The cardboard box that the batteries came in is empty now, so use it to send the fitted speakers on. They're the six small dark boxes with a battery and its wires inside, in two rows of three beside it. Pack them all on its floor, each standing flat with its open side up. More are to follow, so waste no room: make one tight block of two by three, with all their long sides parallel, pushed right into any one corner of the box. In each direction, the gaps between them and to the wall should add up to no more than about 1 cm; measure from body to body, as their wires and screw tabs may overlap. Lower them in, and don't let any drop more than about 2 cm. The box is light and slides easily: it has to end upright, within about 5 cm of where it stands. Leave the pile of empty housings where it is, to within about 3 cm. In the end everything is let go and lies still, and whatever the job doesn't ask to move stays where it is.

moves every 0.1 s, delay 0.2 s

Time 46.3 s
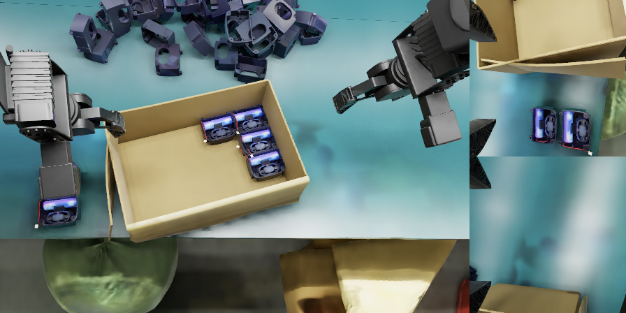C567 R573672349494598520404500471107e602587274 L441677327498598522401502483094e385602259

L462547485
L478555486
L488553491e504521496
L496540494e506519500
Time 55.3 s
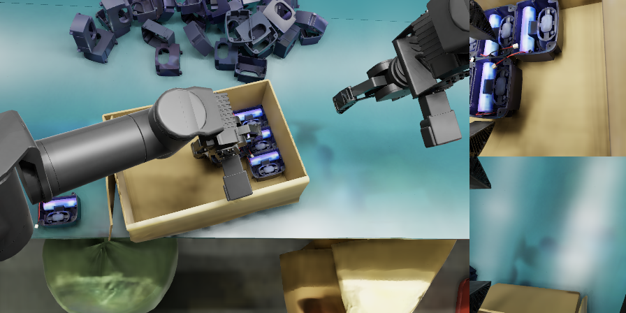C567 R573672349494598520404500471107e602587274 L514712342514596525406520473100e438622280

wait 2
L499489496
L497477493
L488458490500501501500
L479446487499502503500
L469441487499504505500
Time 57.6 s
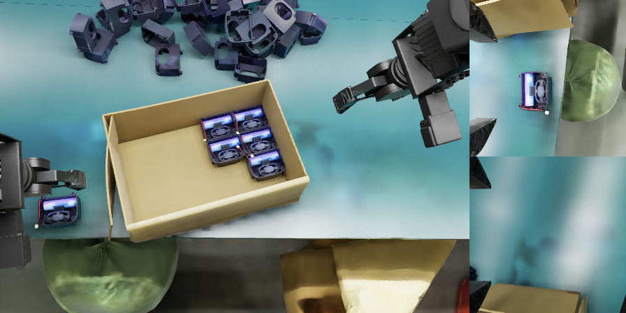C567 R573672349494598520404500471107e602587274 L429692307497597522401501484095e374600241

L495528493e503514499
L499514496
L500505498
hold
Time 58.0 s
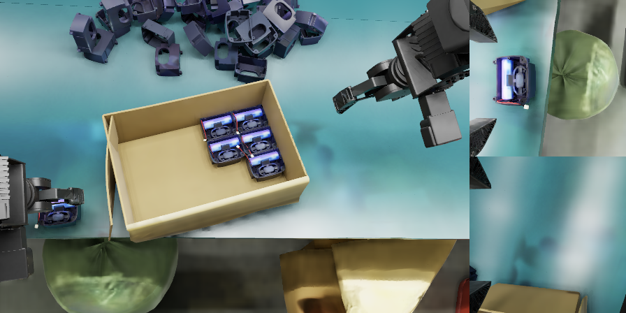C567 R573672349494598520404500471107e602587274 L427703305497598521401500484095e375604240

hold
L500508499
L500516499
L500522497
L500524497
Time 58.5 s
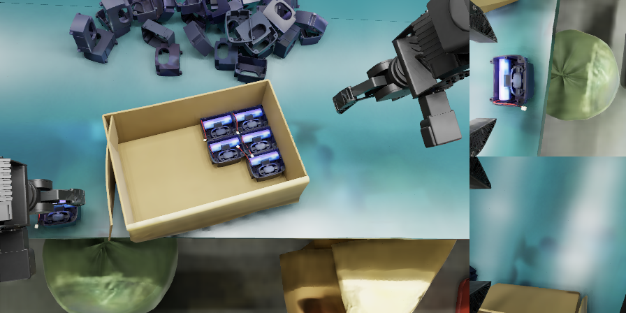C567 R573672349494598520404500471107e602587274 L427706305497598521401501484095e375606240

L499521497
L499517497
L499509498499499501486
L500504498499499500486
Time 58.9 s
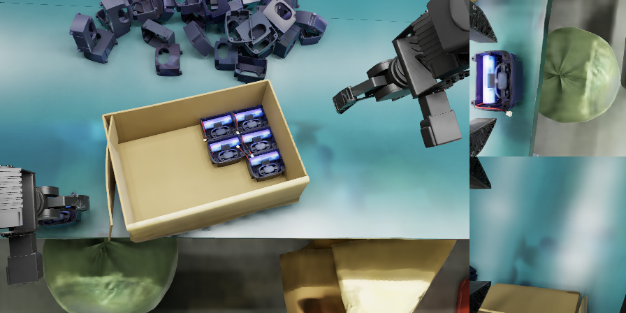C567 R573672349494598520404500471107e602587274 L427714305497598521401500484095e377609241

L500501499499500500460
L500500498499500500460
L500500499500500500465
L500500500500500500466
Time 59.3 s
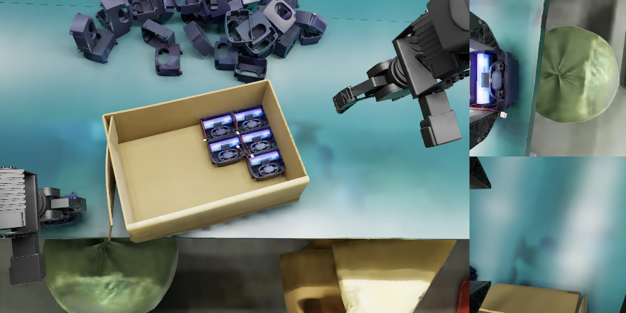C567 R573672349494598520404500471107e602587274 L427715304497598520401500483075e377609242

L500500499500500500466
L500500499500500500466
hold
hold
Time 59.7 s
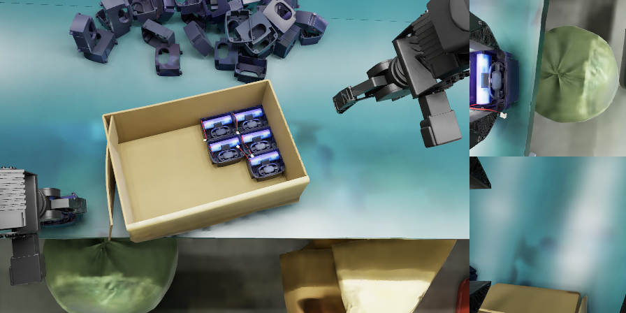C567 R573672349494598520404500471107e602587274 L427715304497598520401500483075e377609242

hold
L500487500
L500475500
L502456504
L504444505501498500490
L511441508502495500490
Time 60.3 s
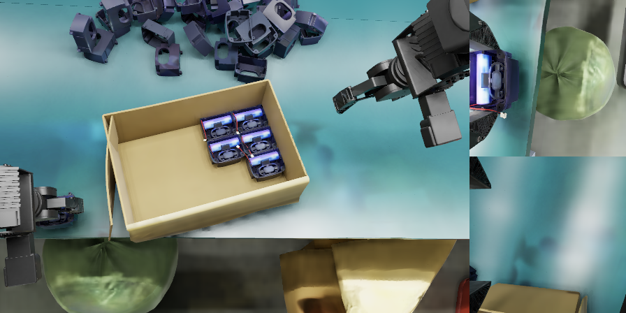C567 R573672349494598520404500471107e602587274 L427706303496598518401499483075e375606240

L516443510502493500490
L531446512502493499490
L543448515502492499490
L560464517502496499490
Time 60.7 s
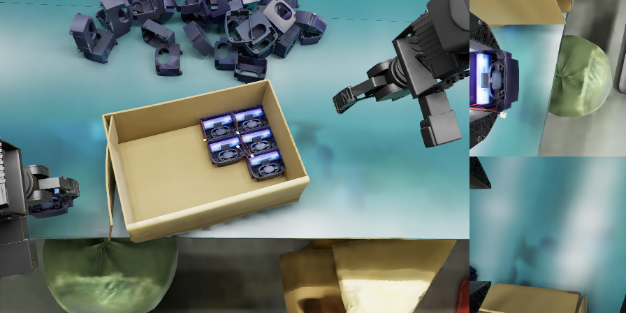C567 R573672349494598520404500471107e602587274 L435682305493598518404499471075e377603245

L567479519e533523548
L571492517e542525550
L570498517
L569501516
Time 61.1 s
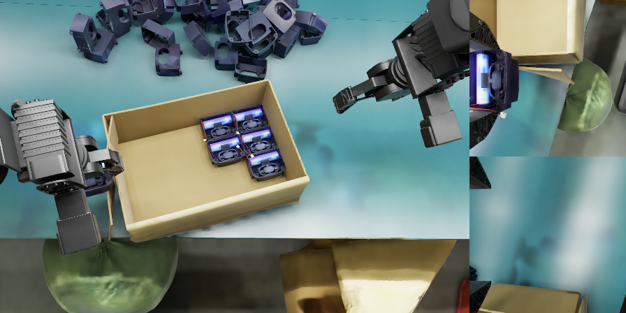C567 R573672349494598520404500471107e602587274 L458674311493598520405500469075e387608258

L569500517
L569500517
L568500518e560491536
L560500516e554484530
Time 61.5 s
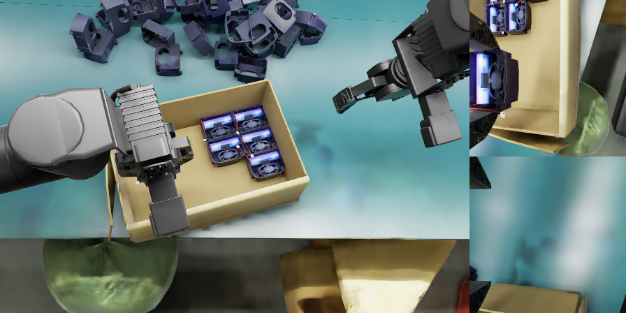C567 R573672349494598520404500471107e602587274 L486675317494598520405500469075e409613274

L550498516
L536499512
L526499508
L512499505e512488506
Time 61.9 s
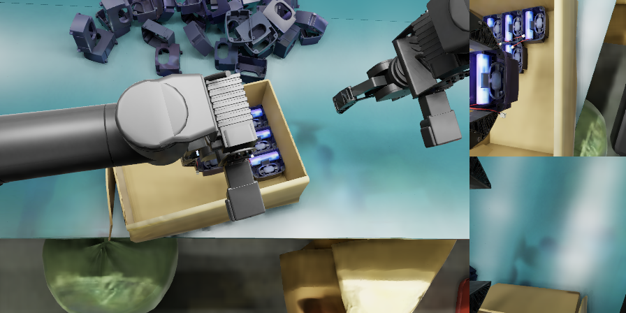C567 R573672349494598520404500471107e602587274 L507675322494598520405500469075e427610284

L504499502e503488504
L498498503
hold
hold
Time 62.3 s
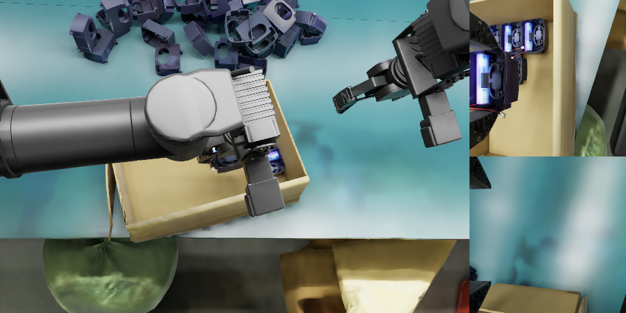C567 R573672349494598520404500471107e602587274 L510675323493598520405500469075e432608285

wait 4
L500511500
L500523500
L499544498
L500557497e509518495
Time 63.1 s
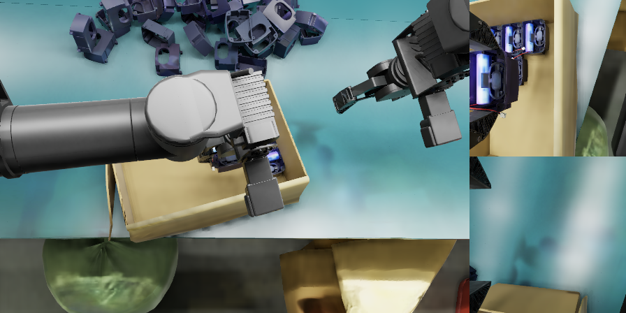C567 R573672349494598520404500471107e602587274 L510678324494598521405501469075e433609285

L499559495e510518495
L498552497
L498544498
L498539497
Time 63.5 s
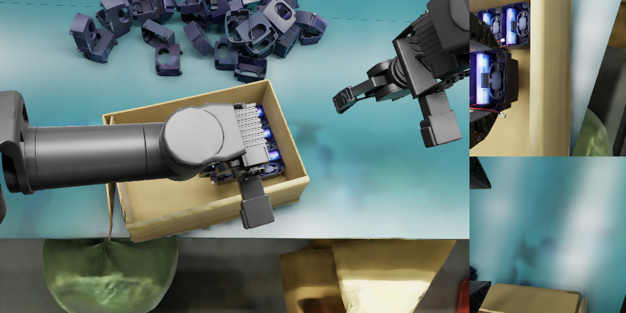C567 R573672349494598520404500471107e602587274 L511699324494598521405501469075e435615283

L499530499
L499524499
L498514504
L497508506
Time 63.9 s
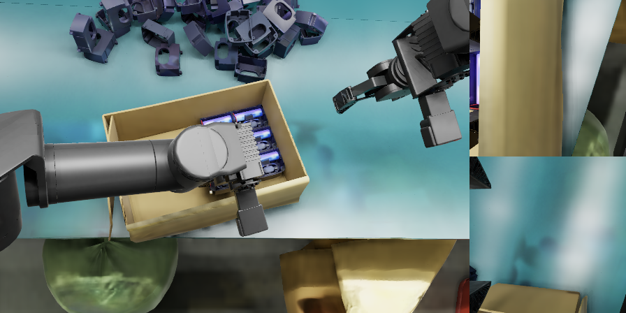C567 R573672349494598520404500471107e602587274 L510711324494598520405501469075e438620281

L498503505499500500514
L500501501499500500510
L501497501502501496508e488507495
L502494500503502491500e476508493
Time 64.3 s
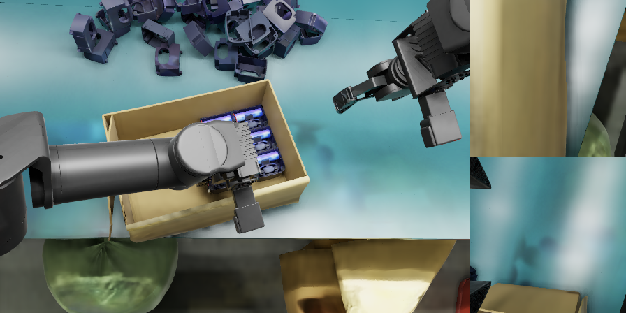C567 R573672349494598520404500471107e602587274 L509714326494598519405500469081e437621281

L502497496503503487500
L504496497504504485500
L509501499502502491512
L516506503500500498512
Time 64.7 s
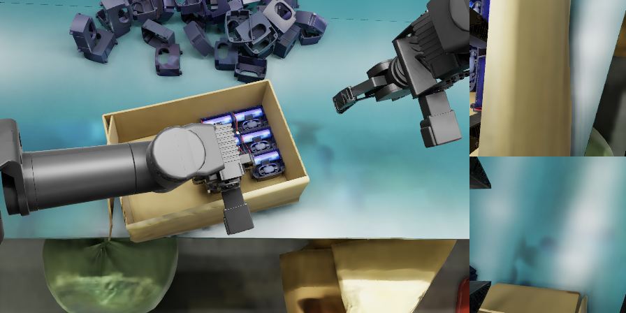C567 R573672349494598520404500471107e602587274 L511711327512596525405519474084e432623279

L523505505500501500514
L522504505499501500508
L515503504
L510501503
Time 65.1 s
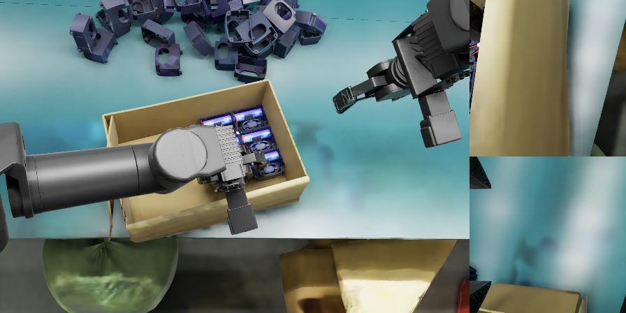C567 R573672349494598520404500471107e602587274 L519713328513596525405520474099e434624279

L500500501
L496498499
L496498499
L498499500
